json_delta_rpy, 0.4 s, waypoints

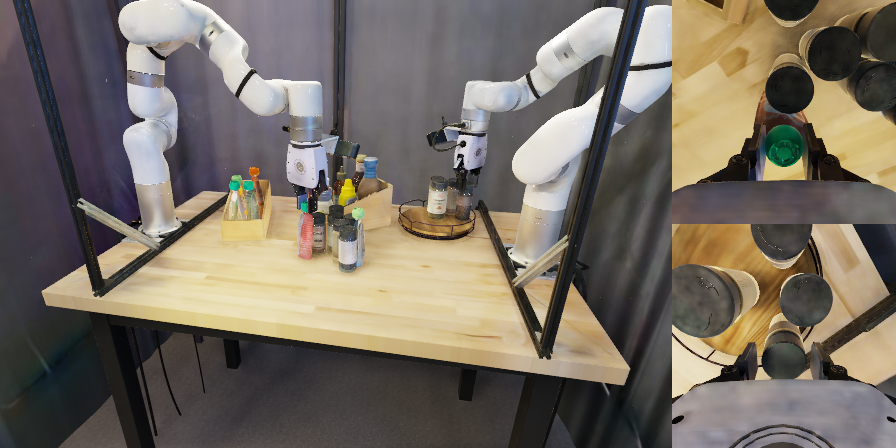R 209 -381 139, -1 0 -100, 76 -65 0, 54. L -80 53 148, 0 1 -100, -50 -87 -1, 30. Camera -1010 -186 502, 91 16 -39, 17 -98 0

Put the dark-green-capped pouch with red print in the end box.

{"right": {"position": {"x": -4.6, "y": 14.9, "z": 57.1}, "rotation": {"roll": 0.2, "pitch": -0.4, "yaw": 1.3}, "grip": 0.62}, "left": {"position": {"x": -1.1, "y": -7.5, "z": 78.4}, "rotation": {"roll": -0.7, "pitch": 0.1, "yaw": 0.0}, "grip": 0.00}}
